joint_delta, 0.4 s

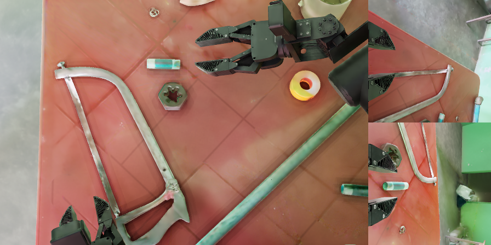R joints -7 -28 7 -84 -9 8 57, 512 -165 75, 45 79 -41, 87 -49 0, 43. L joints 29 26 -7 -151 46 60 39, 334 164 114, 74 -9 -67, -12 -99 0, 42. Camera 198 42 971, 22 -12 -97, -47 -88 0

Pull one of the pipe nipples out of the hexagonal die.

done
